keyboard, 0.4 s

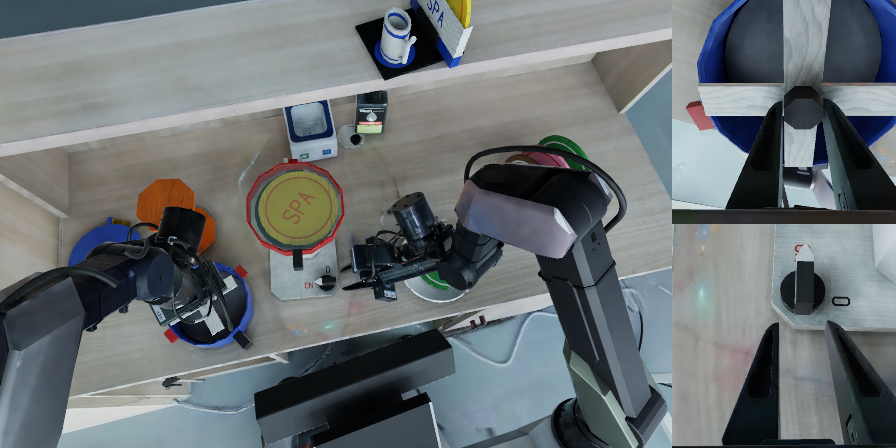R 20 756 184, -81 58 -11, -12 2 99, 26. L -226 714 140, -5 100 8, 84 -1 54, 22. Camera 792, 0 93 36, 100 0 0

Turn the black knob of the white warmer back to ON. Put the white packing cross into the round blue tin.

R> d3 r2 w1 L> x12
